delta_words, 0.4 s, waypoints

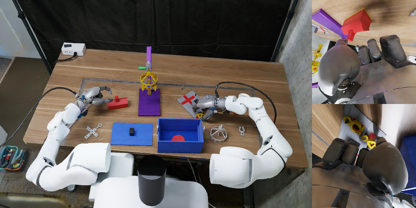R 254 1263 846, -25 96 -13, 57 4 -82, 25, tips 11 -142 238, 15 -180 241, 17 -136 140, 37 -141 133, 51 -143 120. L -235 1192 919, 74 64 20, -24 -4 97, 34, tips -38 142 238, -36 184 239, -8 145 143, 13 145 141, 30 153 122. Camera 1292, 1 81 59, 100 -1 0

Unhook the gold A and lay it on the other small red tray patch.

R down 6 tipaway 0 close 25t500500500i500500500 L right 0 tipaway 0 open 1t501501500i500499500r500500500
